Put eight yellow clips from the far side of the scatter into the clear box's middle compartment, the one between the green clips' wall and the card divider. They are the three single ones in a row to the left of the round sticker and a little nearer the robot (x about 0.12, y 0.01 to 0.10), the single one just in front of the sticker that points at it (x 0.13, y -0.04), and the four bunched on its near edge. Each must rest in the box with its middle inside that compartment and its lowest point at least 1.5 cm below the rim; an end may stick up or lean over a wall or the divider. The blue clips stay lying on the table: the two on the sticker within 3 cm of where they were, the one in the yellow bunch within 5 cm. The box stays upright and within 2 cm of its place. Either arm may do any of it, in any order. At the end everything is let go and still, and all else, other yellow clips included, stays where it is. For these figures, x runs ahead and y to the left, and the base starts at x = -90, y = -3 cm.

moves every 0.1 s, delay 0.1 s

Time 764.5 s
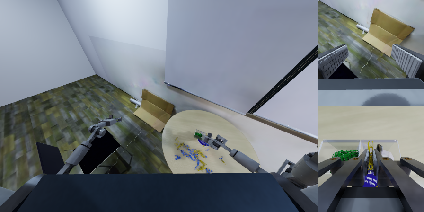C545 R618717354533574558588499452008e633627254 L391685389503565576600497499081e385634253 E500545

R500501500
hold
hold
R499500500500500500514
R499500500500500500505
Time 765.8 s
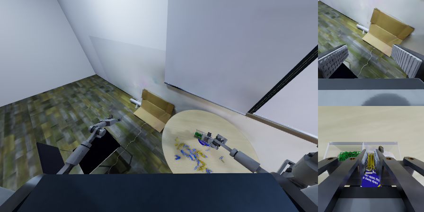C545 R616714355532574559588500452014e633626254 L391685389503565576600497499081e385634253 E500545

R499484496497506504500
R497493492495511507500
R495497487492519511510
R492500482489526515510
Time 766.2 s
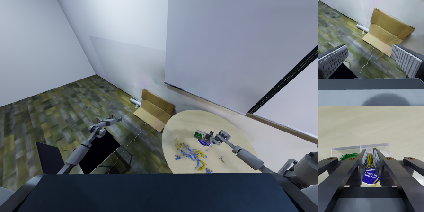C545 R617708350534582546578503437015e633626256 L391685389503565576600497499081e385634253 E500545

R490500480488529518509
R490501477487531519500
R491503479487529518500e477508511
R491506481488527517500e479507509
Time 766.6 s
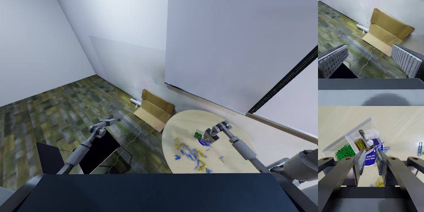C545 R613709340523596515541504409022e626629261 L391685389503565576600497499081e385634253 E500545

R493517486492520512500
R496526491495512507500
R498529494497506503500
R498528498
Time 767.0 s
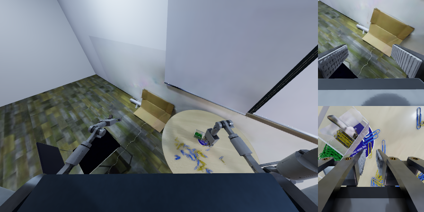C545 R611719335512599502520499402022e620631263 L391685389503565576600497499081e385634253 E500545

R499518499
R499508499
R500502500
hold
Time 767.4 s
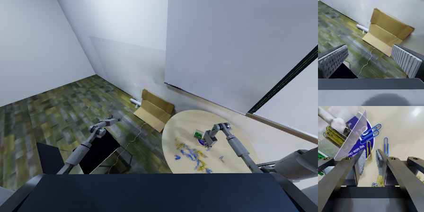C545 R611723334512599502520499402022e618631263 L391685389503565576600497499081e385634253 E500545

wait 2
R499503501500498500495
R499505501501498500495
R500505501501498501495
R500504501
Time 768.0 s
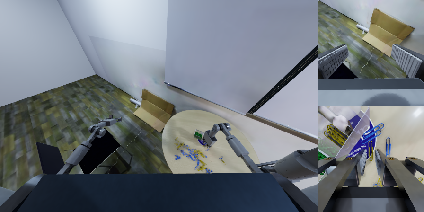C545 R610724336512599504522501403017e618631263 L391685389503565576600497499081e385634253 E500545

R501504500500498500500
R500504501
R500505501501498500500
R500504501
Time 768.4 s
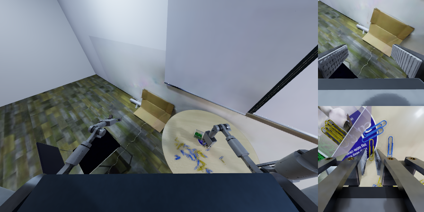C545 R610726336511599504525502403017e618631263 L391685389503565576600497499081e385634253 E500545

R500503500
R500503500
R500503500
R500503500
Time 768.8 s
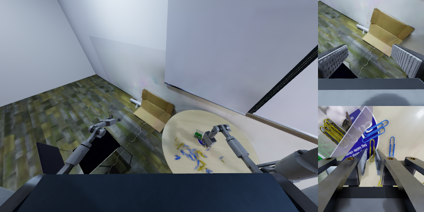C545 R610727336511599504525502403017e618631262 L391685389503565576600497499081e385634253 E500545

R500503500
R500500500
R500500500
R500500499
hold
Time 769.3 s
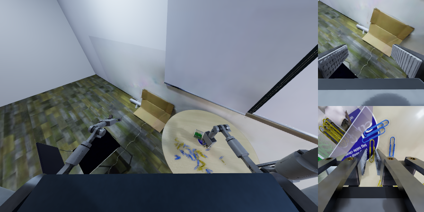C545 R610727336511599505526502403017e618631263 L391685389503565576600497499081e385634253 E500545

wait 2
R500501500
R500503500
R500502500500500500495
R500501500500500500495
R500501500500500500495
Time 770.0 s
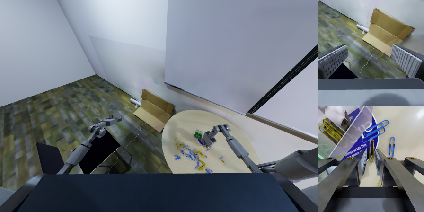C545 R610727335511599504526502403015e618631262 L391685389503565576600497499081e385634253 E500545

R498501499500499500495
R499500500500500500495
R500500501500500500495
R500500501500500500495
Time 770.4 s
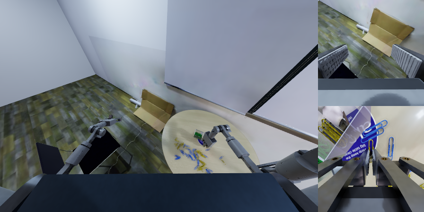C545 R610727335511599505526501403004e618631262 L391685389503565576600497499081e385634253 E500545

hold
hold
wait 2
R499493500500500500509
R500486500
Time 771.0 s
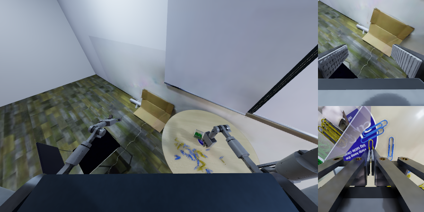C545 R610727335511599505526502403002e619631262 L391685389503565576600497499081e385634253 E500545

R500483501
R500483501
R500491501
hold
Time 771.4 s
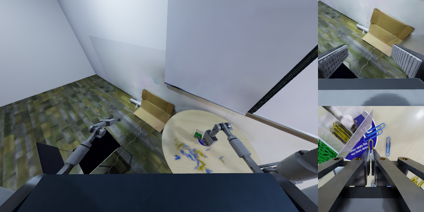C545 R609720336511599505526502404002e620631262 L391685389503565576600497499081e385634253 E500545

hold
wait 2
R500494500
R500487500
R502480505501495499500
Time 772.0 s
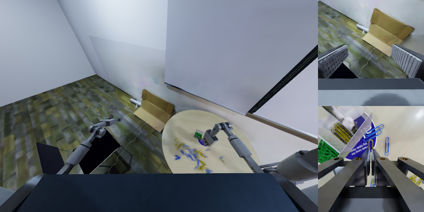C545 R609718335511599505526502403002e621631262 L391685389503565576600497499081e385634253 E500545

R503475509502489497500
R505480517504479495500
R507487523505471493500
R509494525505468491500
